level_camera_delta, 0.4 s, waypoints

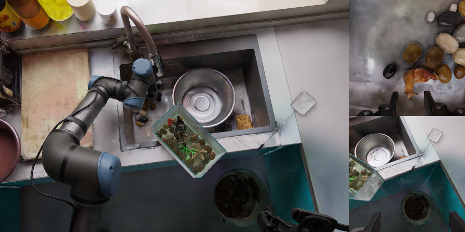R 280 801 -47, 11 88 46, 97 0 -22, 88. L -118 1363 470, 1 100 0, -95 1 -30, 38. Camera 1216, 0 97 25, 100 0 0

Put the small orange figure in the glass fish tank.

L500523500500500500501
